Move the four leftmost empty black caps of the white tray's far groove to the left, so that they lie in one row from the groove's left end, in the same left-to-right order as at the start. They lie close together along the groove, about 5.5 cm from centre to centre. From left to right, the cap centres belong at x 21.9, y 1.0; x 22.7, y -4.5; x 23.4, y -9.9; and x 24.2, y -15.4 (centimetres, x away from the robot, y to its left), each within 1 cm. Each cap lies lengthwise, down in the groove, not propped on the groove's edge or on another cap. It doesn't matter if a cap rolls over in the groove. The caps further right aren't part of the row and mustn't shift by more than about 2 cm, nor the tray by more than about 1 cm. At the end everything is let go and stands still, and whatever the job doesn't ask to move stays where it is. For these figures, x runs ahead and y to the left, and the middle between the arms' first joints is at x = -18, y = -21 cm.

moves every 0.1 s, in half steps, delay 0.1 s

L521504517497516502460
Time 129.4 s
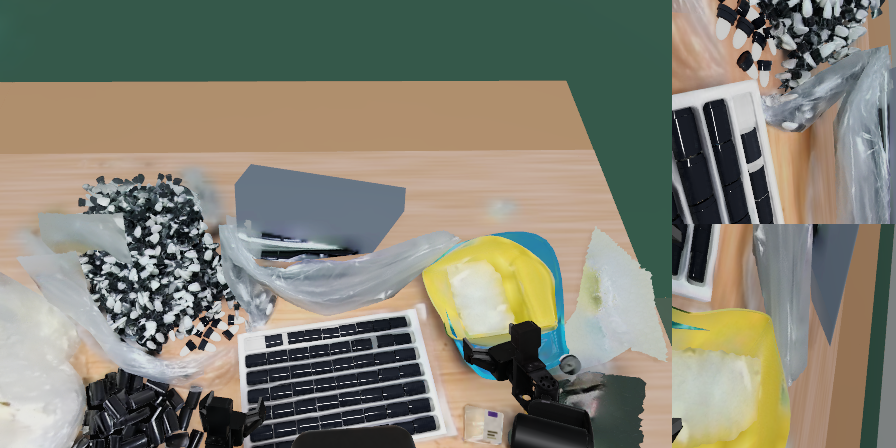C561 R590752323476557579596501528107e587745206 L451786296509557582599503488107e433724173

L544510535494532502460
L554506550497532502460
L556508549497526502460
L556508546497526502460
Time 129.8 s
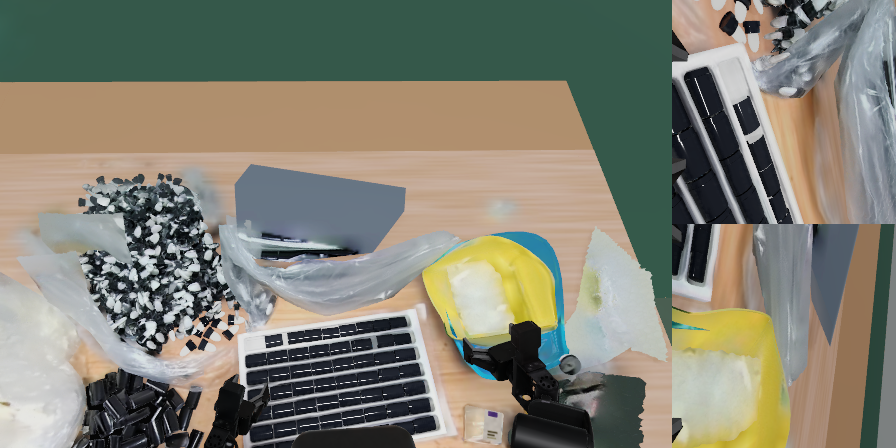C561 R590752323476557579596501528107e587745206 L459788302522561576595503469061e427730182

L555508547497526502460e469540578
L556510549497526502468
L559508549497526502482
L559510549497524502493
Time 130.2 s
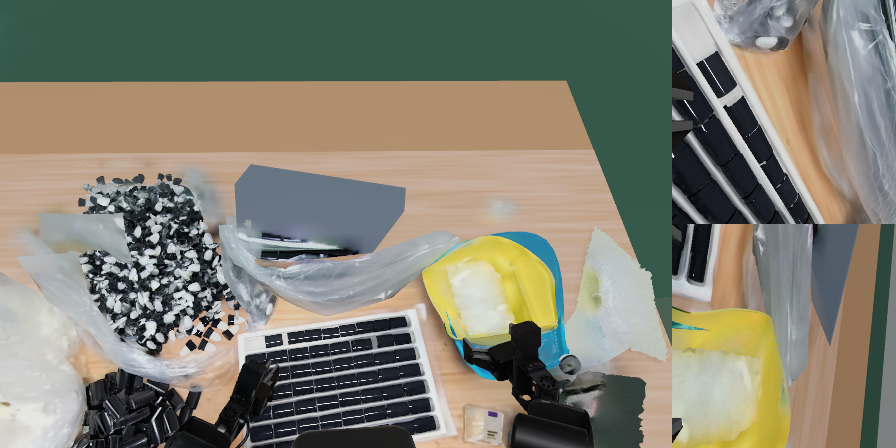C561 R590752323476557579596501528107e587745206 L470791311535564568588503452012e421738197

L559510549497526502500
L555510547495526503500
L553508548495524503500
L556508549497524502500
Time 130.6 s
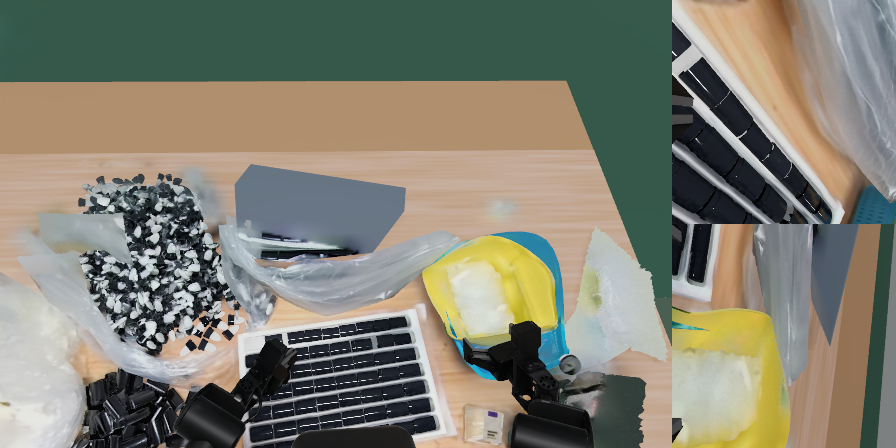C561 R590752323476557579596501528107e587745206 L482793320546567558578502437006e420744215

L553510546497524502500
L548510542497522502500
L541508538497520502500
L536506531498516501500
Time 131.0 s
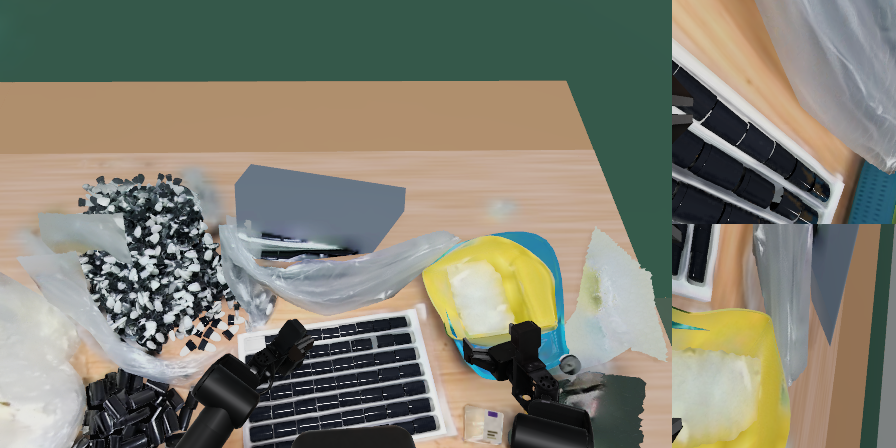C561 R590752323476557579596501528107e587745206 L492796328554570548566501425006e421746231

L527506525498512501500
L524506517498510501500
L519504516500508500500
L514502510
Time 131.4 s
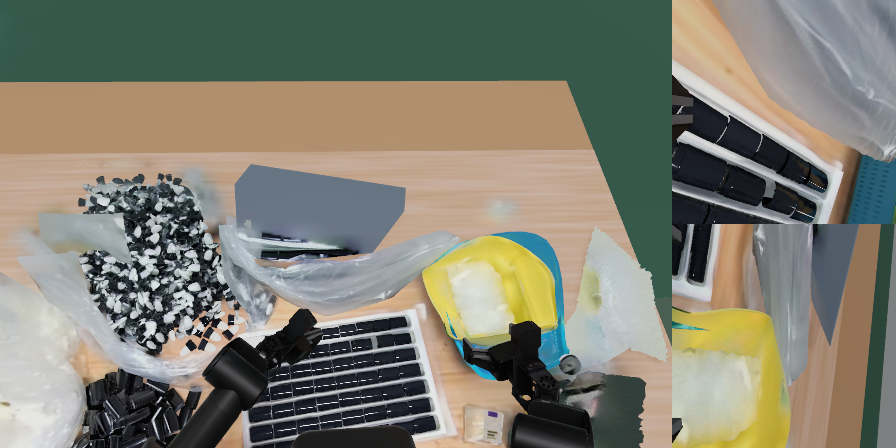C561 R590752323476557579596501528107e587745206 L498797333557571542559500420006e423746240

L510502508
L513502508
L511502509
L511502509
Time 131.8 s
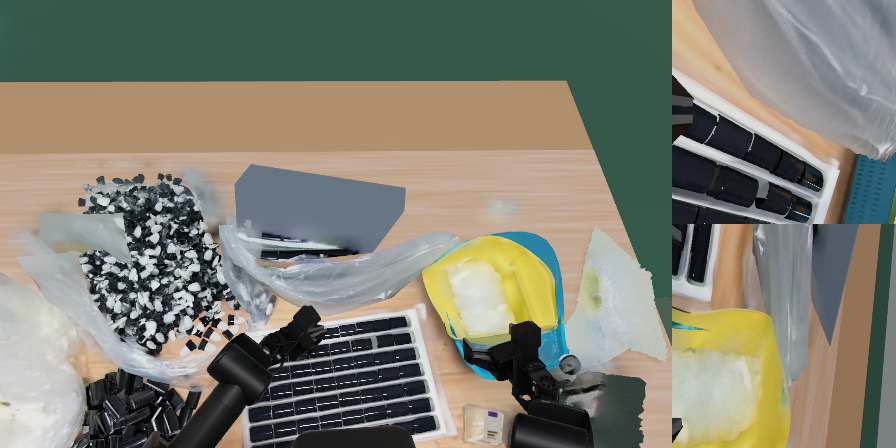C561 R590752323476557579596501528107e587745206 L500797335558570541558500419006e425746242

L511502509
L509502506
L504502502
hold
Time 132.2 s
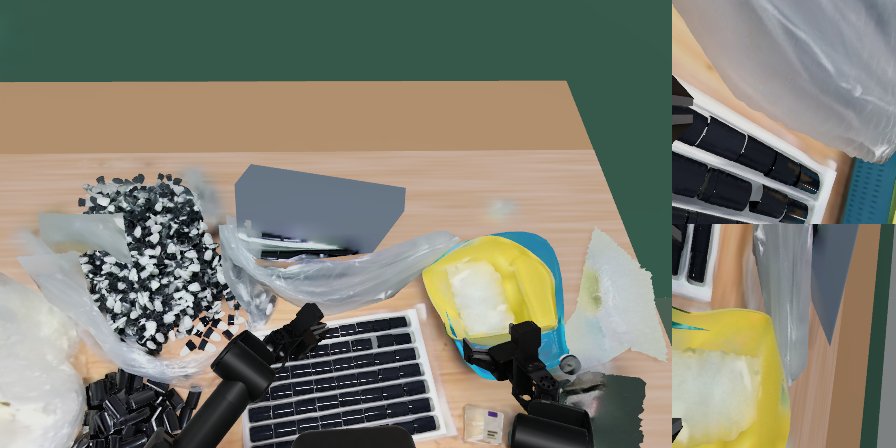C561 R590752323476557579596501528107e587745206 L501798336558570541558500419006e427747244

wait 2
L527514508
L552526515
L547528509
L527524503
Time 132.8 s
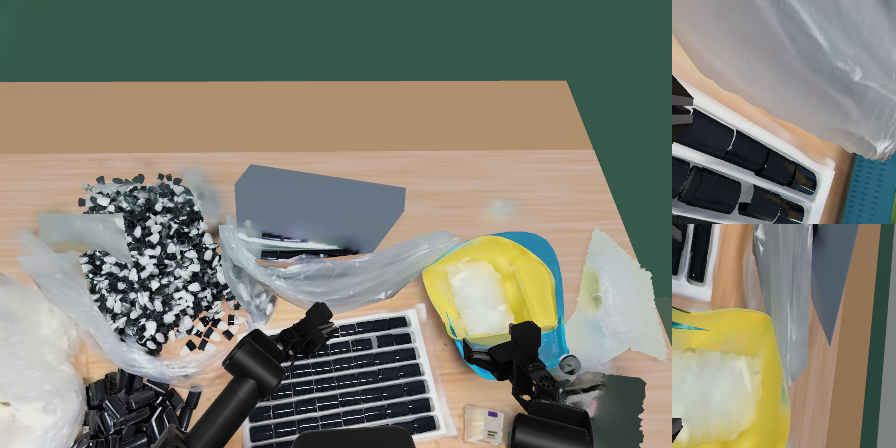C561 R590752323476557579596501528107e587745206 L508801338558570542558500419006e431748246

L504524499
L497524495
L489516495
L485512493
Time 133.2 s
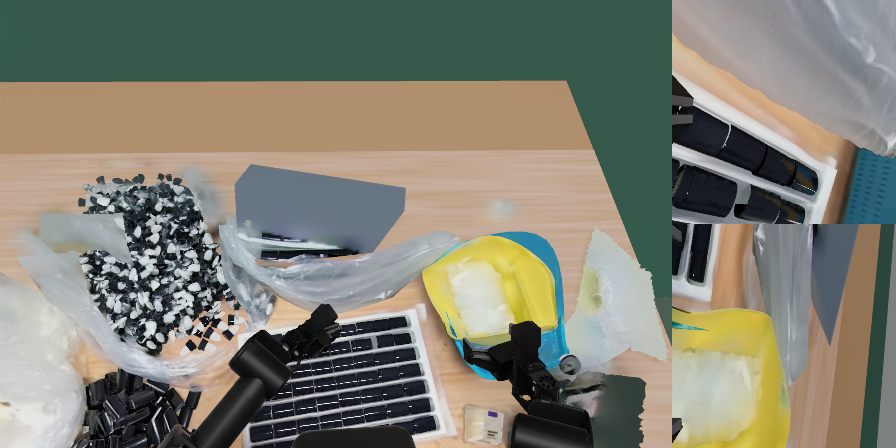C561 R590752323476557579596501528107e587745206 L510804338559569542558500419006e433748246

L480512492
L480512492
L480512492
L480512492
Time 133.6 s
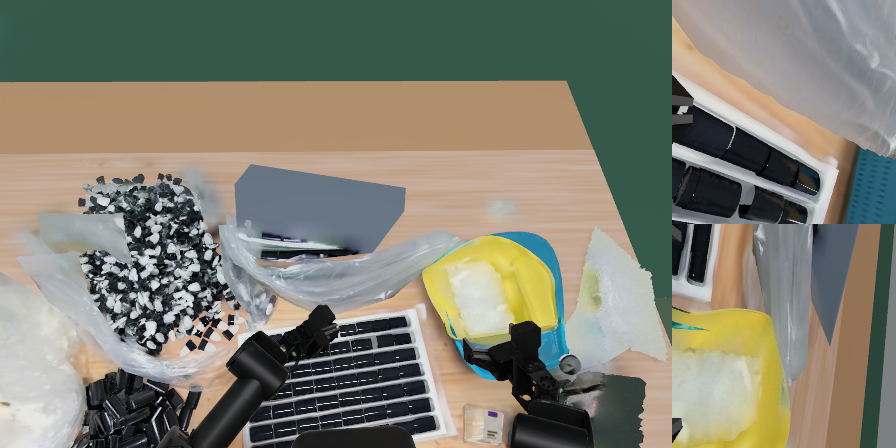C561 R590752323476557579596501528107e587745206 L508804338559569542558500418006e432748246

L479512495
L479512495
L478512493
L478512493
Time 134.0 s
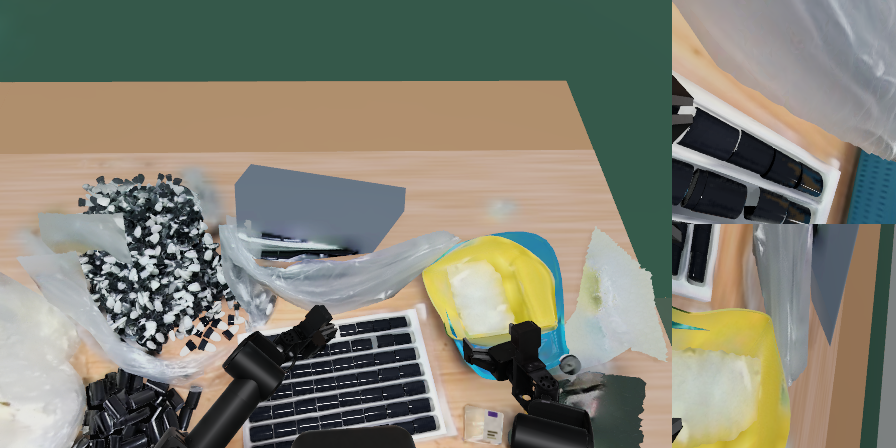C561 R590752323476557579596501528107e587745206 L507804338559569542558500418006e431748245

L480512492
L480512492
L480512492
L480512492
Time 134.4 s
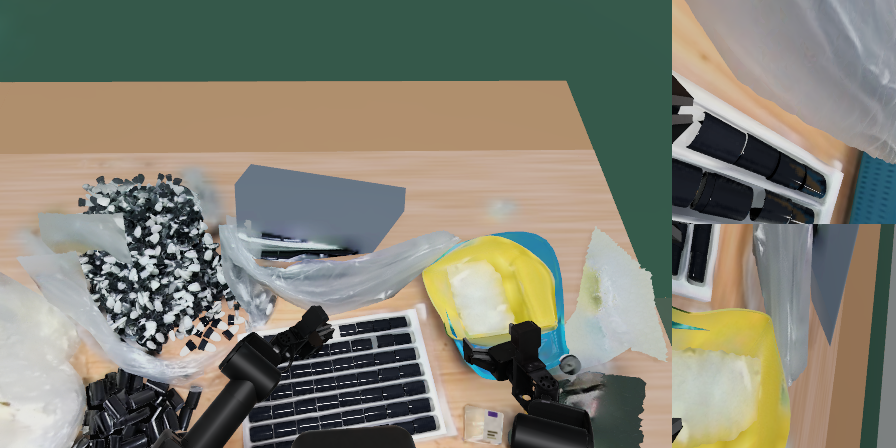C561 R590752323476557579596501528107e587745206 L505804337559569542558500418006e429747244

L478512493
L478512493
L478512493
L480512492
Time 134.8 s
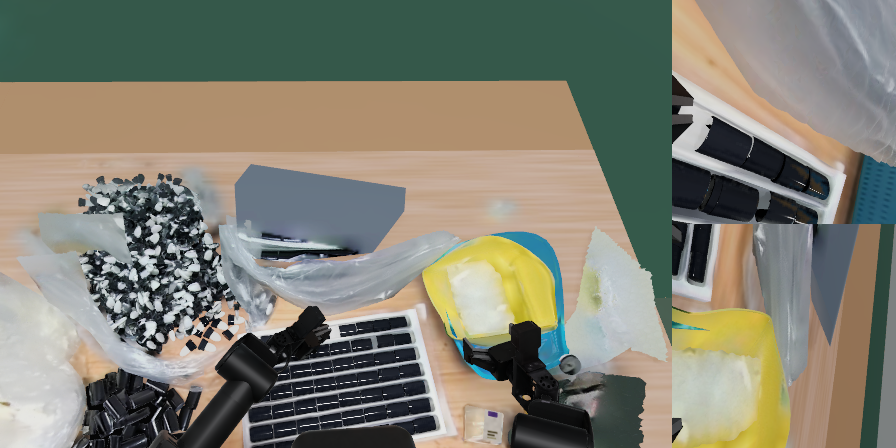C561 R590752323476557579596501528107e587745206 L502804337559569542558500418006e428747244

L480512492
L480512492
L480512492
L480512492
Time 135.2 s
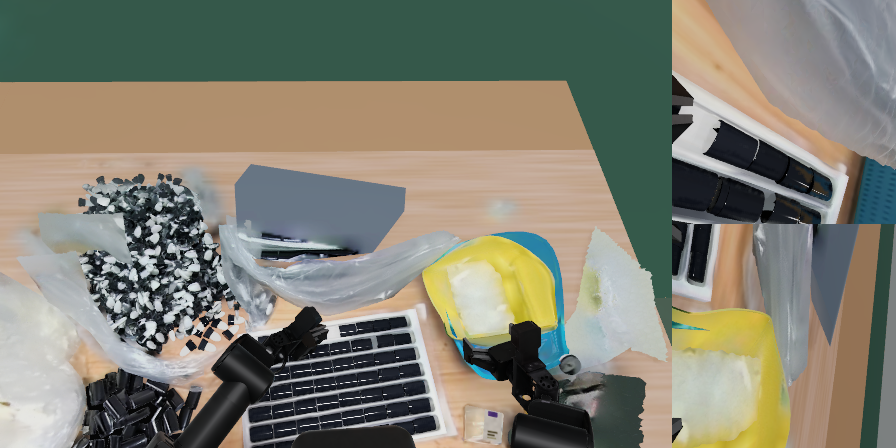C561 R590752323476557579596501528107e587745206 L501804337559569542558500418006e427747243

L484508494
L488502496
L489500498
L493496500
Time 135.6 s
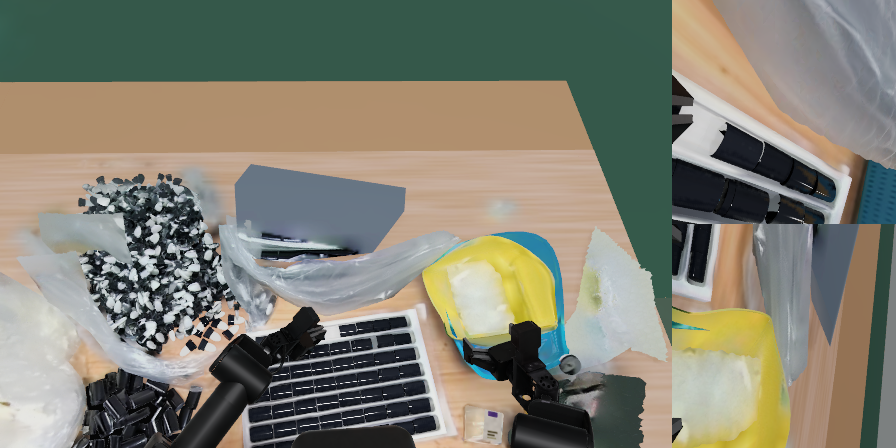C561 R590752323476557579596501528107e587745206 L499804336558570542558500419006e426746243

L488490501
L484484499
L474486498
L472492495
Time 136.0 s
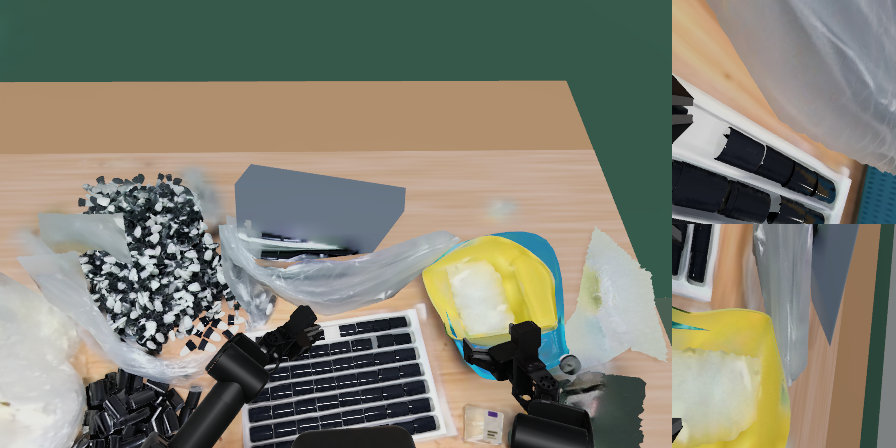C561 R590752323476557579596501528107e587745206 L497802336558570541558500419006e424746242

L471496496
L478496496
L482496498
L486496497
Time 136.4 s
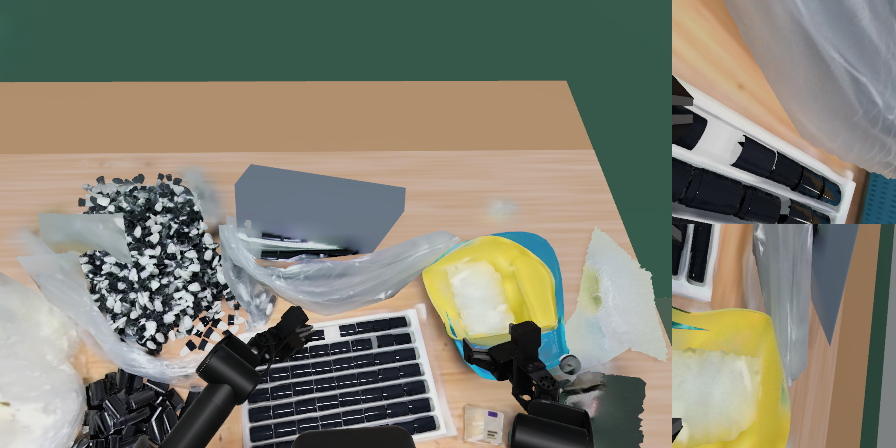C561 R590752323476557579596501528107e587745206 L492801336558570541558500419006e421745241

L490498500
L491498497
L488496496
L486494497
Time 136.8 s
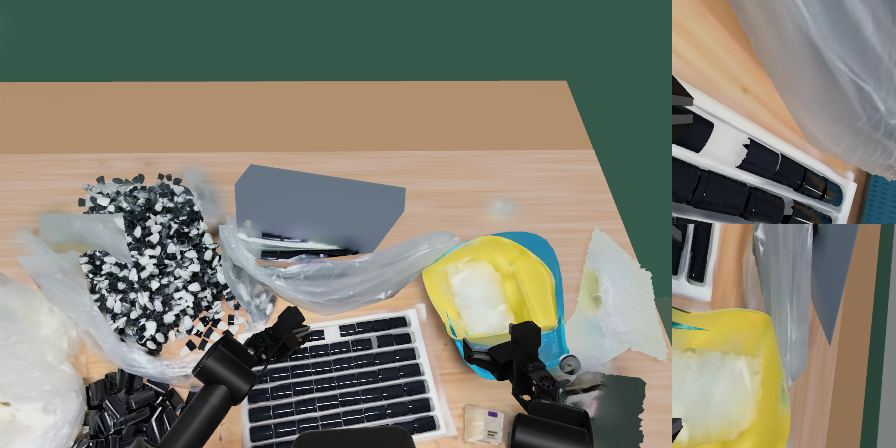C561 R590752323476557579596501528107e587745206 L490801335558570541558500419006e420744240

L490496500
L494498499
hold
hold
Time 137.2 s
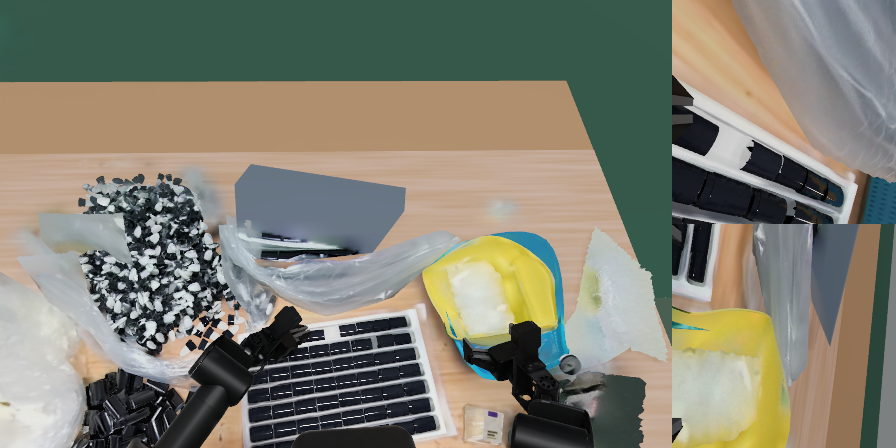C561 R590752323476557579596501528107e587745206 L488800335558570542558500419006e419744240

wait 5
L497510499
L494522499
L491530494
L492530491
L492518491
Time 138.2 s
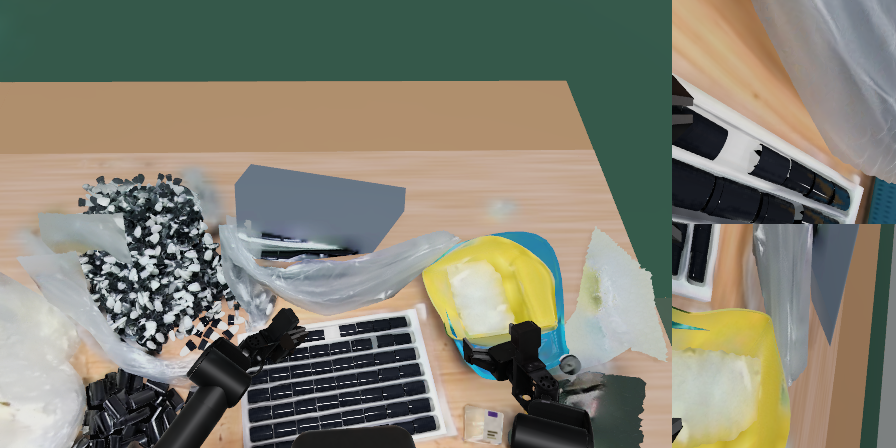C561 R590752323476557579596501528107e587745206 L487803335558570542558500419006e418744239

L490512492
L485512493
L483512493
L487506495
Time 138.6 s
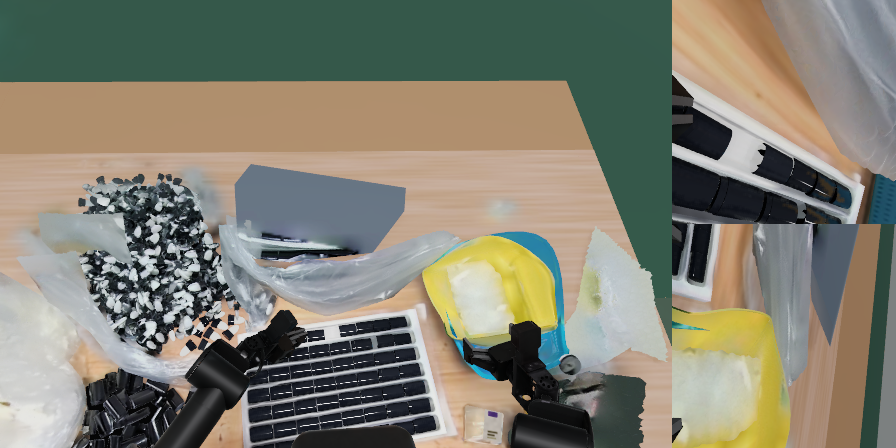C561 R590752323476557579596501528107e587745206 L486804335559569542558500419006e418744238

L491502497
L493500497
L496496501
L493490500
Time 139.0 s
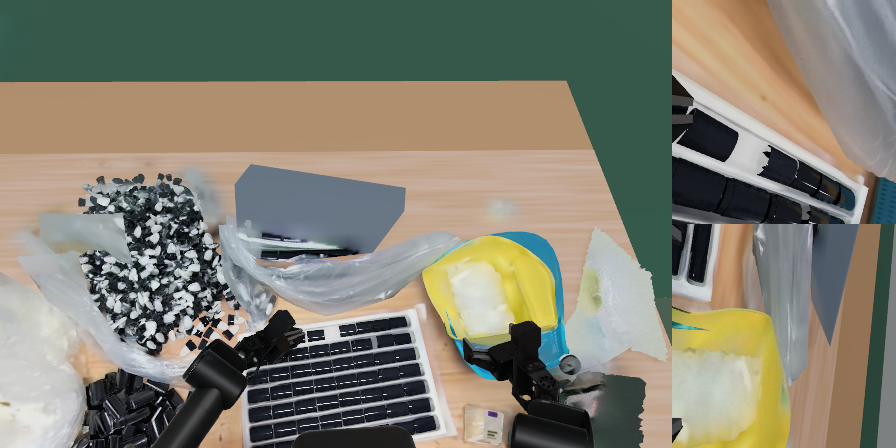C561 R590752323476557579596501528107e587745206 L485803334558570542558500419006e417743238

L487484499
L474488498
L471494496
L473496497
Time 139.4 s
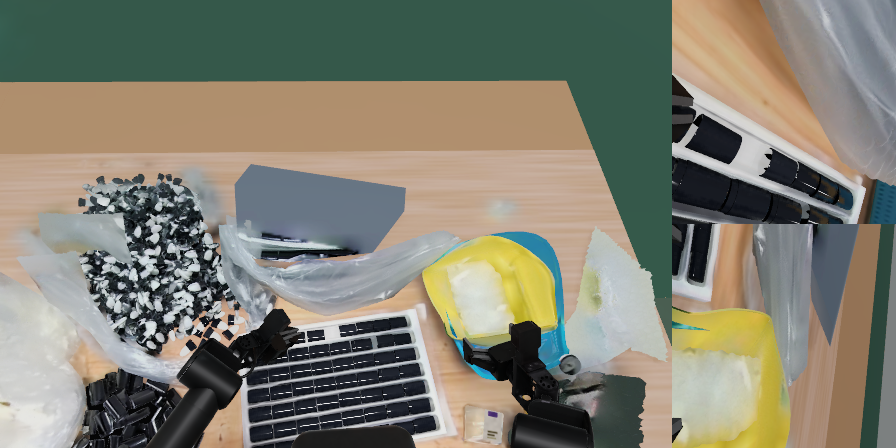C561 R590752323476557579596501528107e587745206 L482801334558570541558500419006e415742237

L481496496
L483498497
L486500497
L492500498
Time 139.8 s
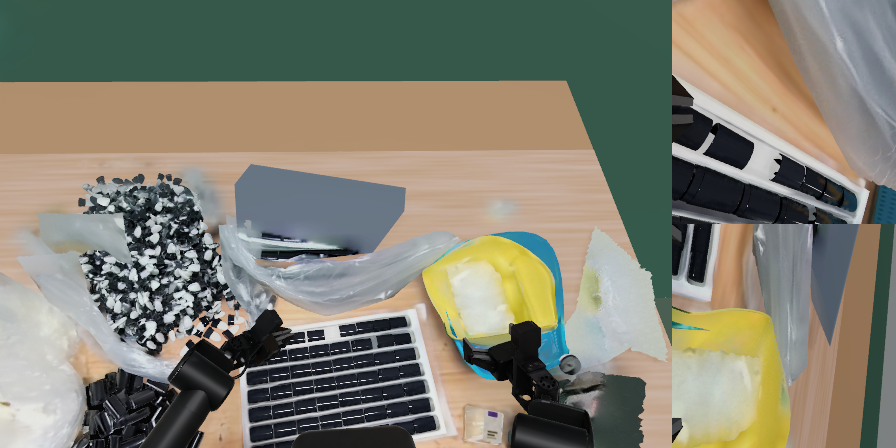C561 R590752323476557579596501528107e587745206 L478800333558570541558500419006e412740236

L492498498
L489496498
L487496499
L492498498
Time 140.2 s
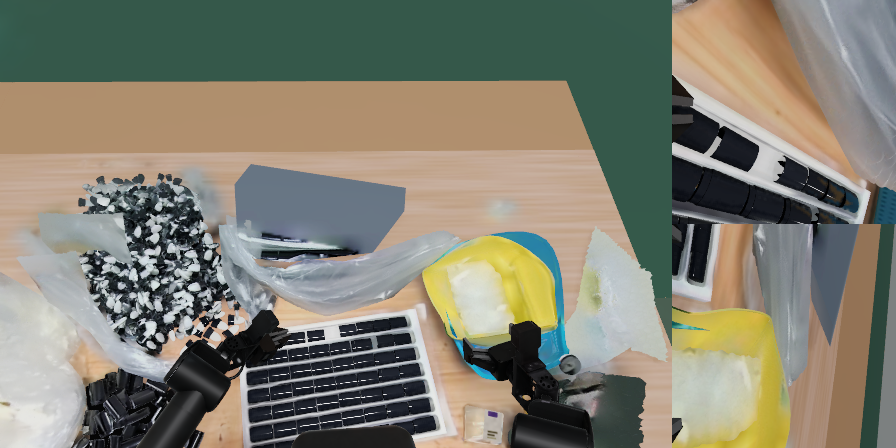C561 R590752323476557579596501528107e587745206 L476800333558570541558500419006e411740235

hold
hold
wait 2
L500512500
L501524502
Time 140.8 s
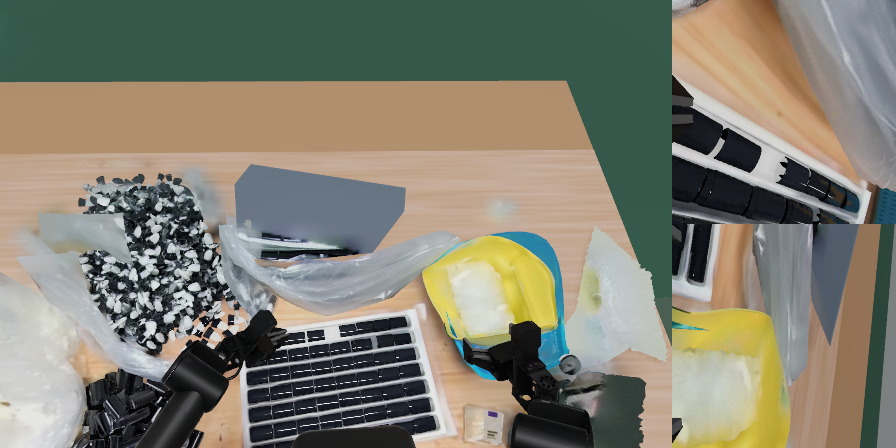C561 R590752323476557579596501528107e587745206 L475800333558570542558500419006e411739235

L498530497
L495526493
L493518493
L493512493
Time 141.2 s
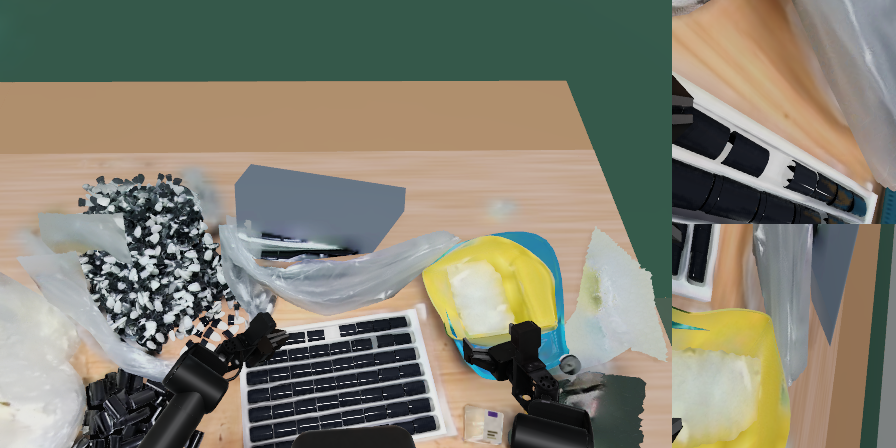C561 R590752323476557579596501528107e587745206 L474803333558569542558500419006e411740235

L490512492
L485512493
L484512494
L484512494
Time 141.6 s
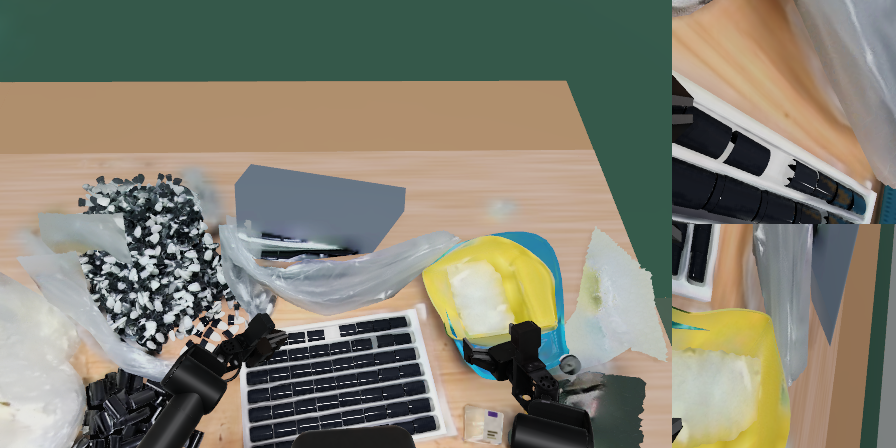C561 R590752323476557579596501528107e587745206 L474803333559569542558500418006e411740234

L484512494
L484512494
L487508495
L491504497
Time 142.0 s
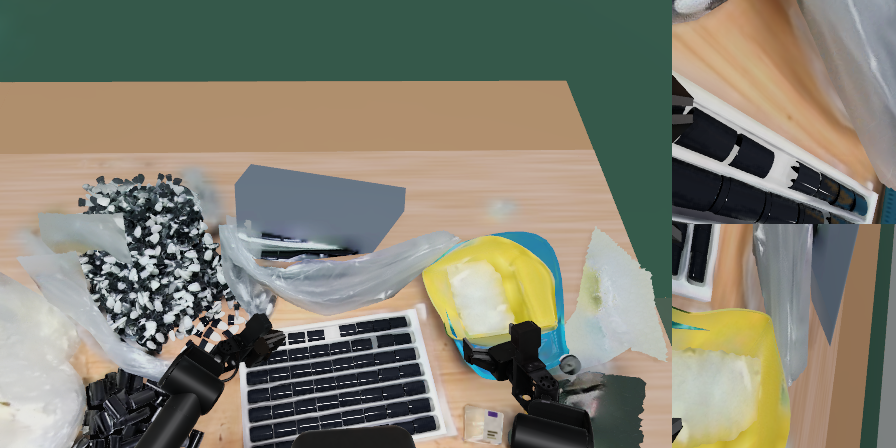C561 R590752323476557579596501528107e587745206 L472803333559569542558500418006e410739234

L493500497
L494496499
L492490498
L487484499
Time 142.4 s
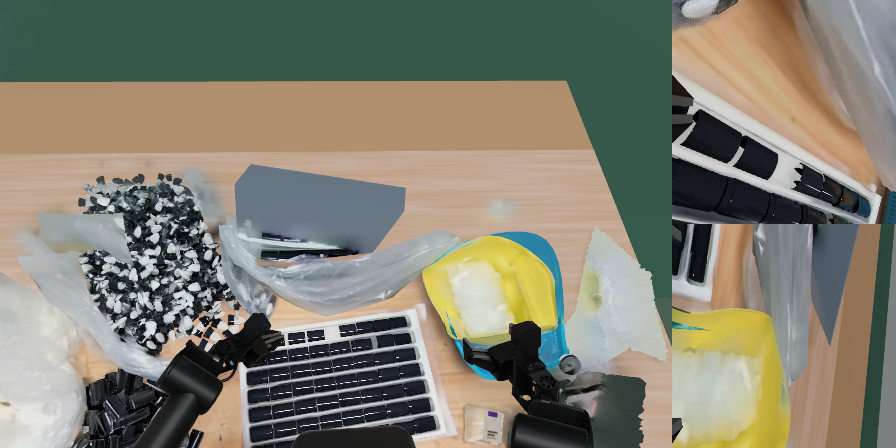C561 R590752323476557579596501528107e587745206 L471803332558570541558500419006e409739234

L476488497
L472494495
L475498495
L481498496
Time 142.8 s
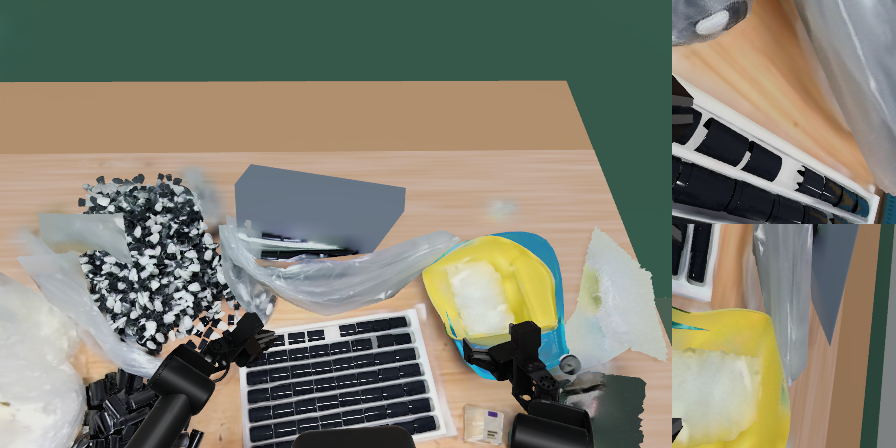C561 R590752323476557579596501528107e587745206 L467800332558570541558500419006e407737232

L482498498
L484500499
L490500500
L491500497
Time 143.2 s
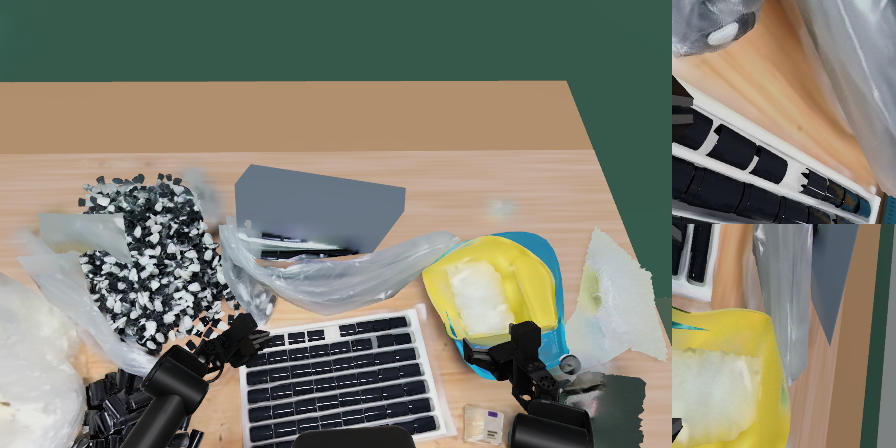C561 R590752323476557579596501528107e587745206 L464800331558570542558500419006e405736231

L489498498
L487496499
L492498498
hold
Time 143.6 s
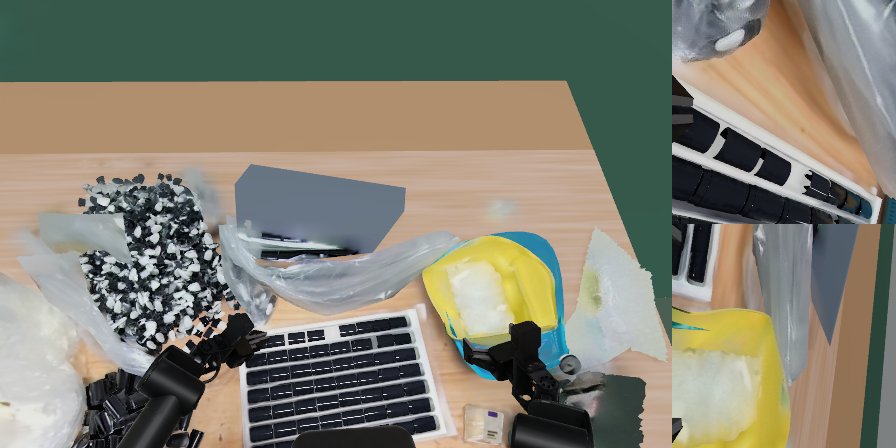C561 R590752323476557579596501528107e587745206 L462799331558570541558500419006e404735231

hold
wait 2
L498512501
L497524499
L495530496
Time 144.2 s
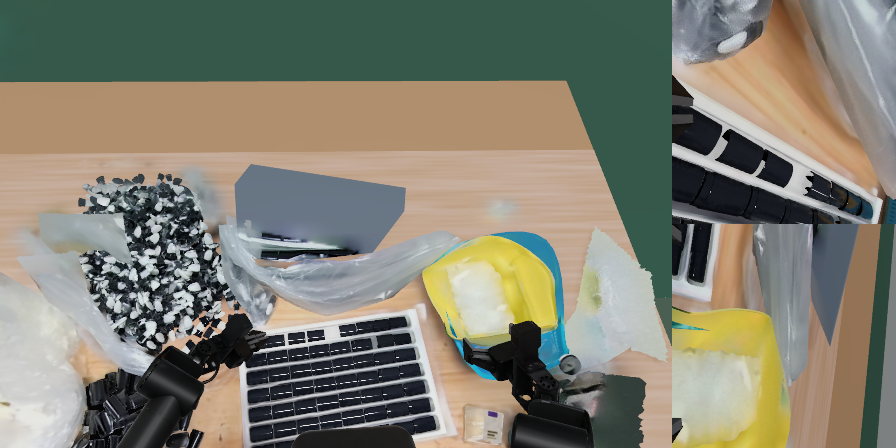C561 R590752323476557579596501528107e587745206 L461800331558570542558500419006e404735231

L494528492
L493516493
L490512492
L487512492
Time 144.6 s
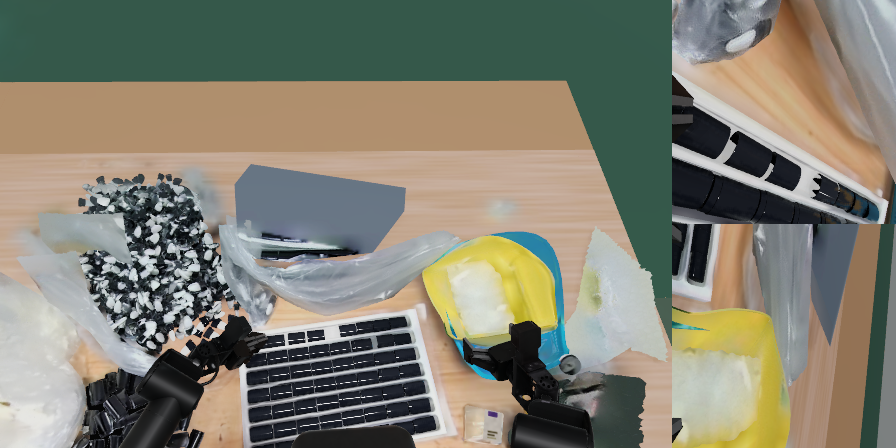C561 R590752323476557579596501528107e587745206 L460803331559569542558501419006e405735230

L485512493
L485512493
L483512493
L487508495
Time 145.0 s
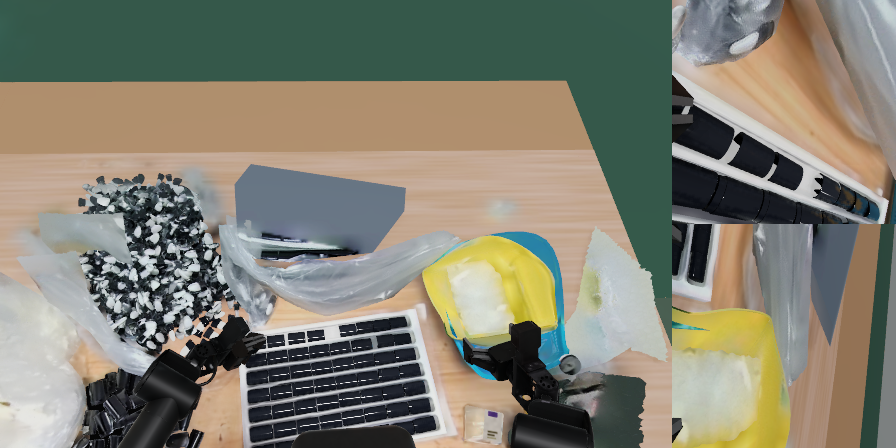C561 R590752323476557579596501528107e587745206 L459803330559569542558500418006e405735230

L489504495
L493500497
L494496499
L492488498
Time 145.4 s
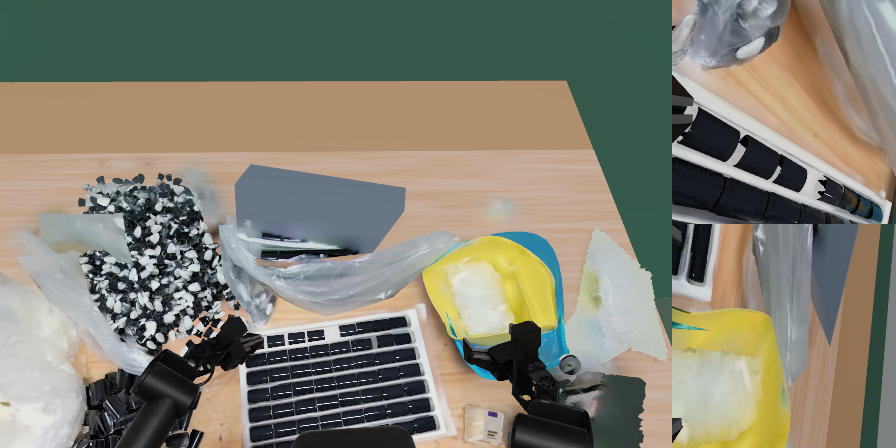C561 R590752323476557579596501528107e587745206 L458803330558570542558500419006e404734230

L489482498
L483486497
L482490495
L484492494
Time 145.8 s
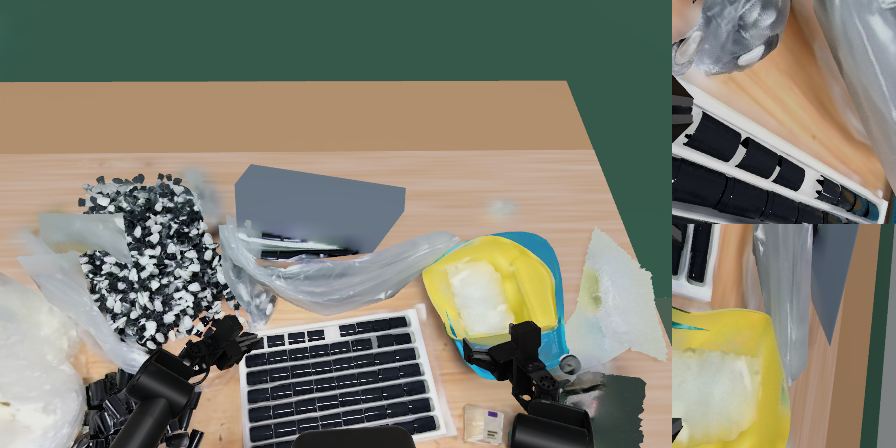C561 R590752323476557579596501528107e587745206 L455800330558570541558500419006e402733229

L488492496
L489494495
L488494496
L488494496
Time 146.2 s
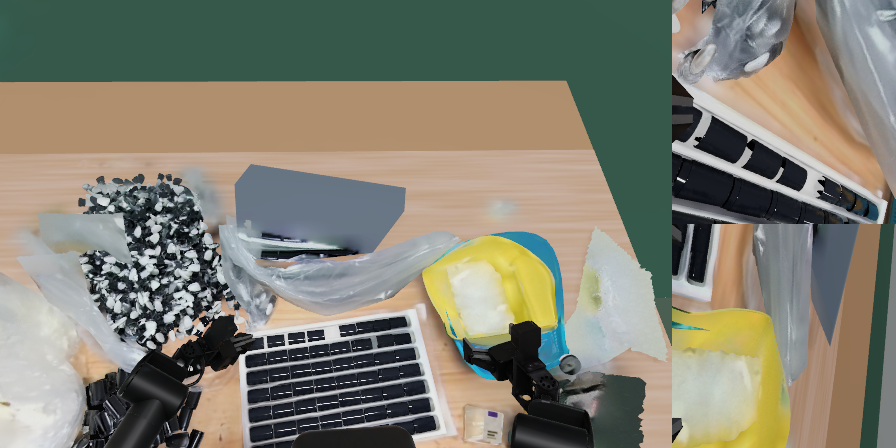C561 R590752323476557579596501528107e587745206 L453798329558570541558500419006e400731228

L491496497
L496498498
hold
hold
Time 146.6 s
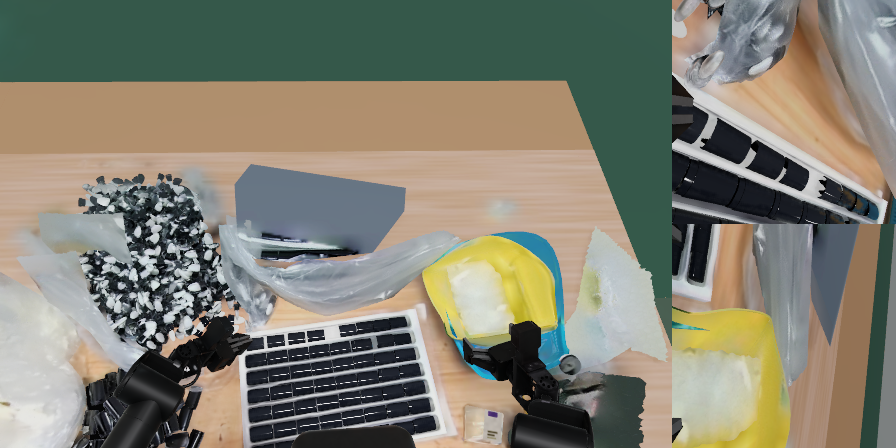C561 R590752323476557579596501528107e587745206 L451798328558570542558500419006e399730227

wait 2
L500488486498500501540
L498476470498500501540
L497466453501500502540
L498464441501500502540
